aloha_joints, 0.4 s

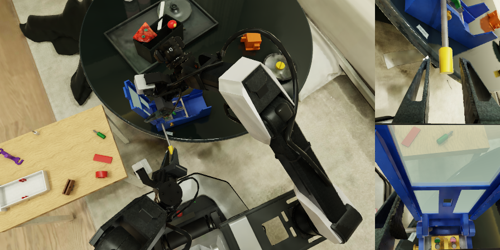R joints 21 148 -112 23 47 -51, 463 -25 135, 6 82 -57, 100 -7 0, 84. L joints -60 153 -45 -88 30 -58, 320 -51 52, 84 -44 -32, -11 -70 70, 31. Camera 157 -33 742, 31 -13 -94, -39 -92 0
[-1.054, 2.669, -0.786, -1.542, 0.516, -1.010, 0.31, 0.363, 2.576, -1.961, 0.395, 0.829, -0.887, 0.83]

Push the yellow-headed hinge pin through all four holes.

[-1.054, 2.667, -0.793, -1.533, 0.524, -1.013, 0.00, 0.363, 2.576, -1.961, 0.395, 0.829, -0.887, 0.70]
